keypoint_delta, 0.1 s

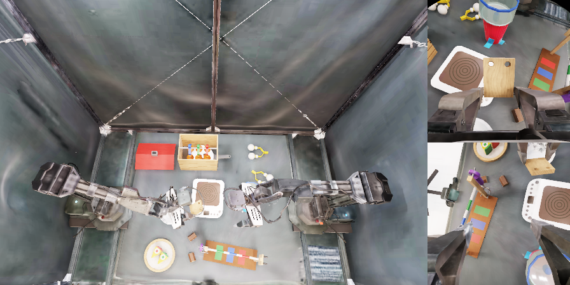R 90 936 157, -57 78 -25, -18 18 97, 68. L -72 1055 196, 68 73 8, 28 -16 -95, 45. Camera 1233, 2 90 43, 100 -2 0

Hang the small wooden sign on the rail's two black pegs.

R496500498499499496497500505 L529488479514480516525476489
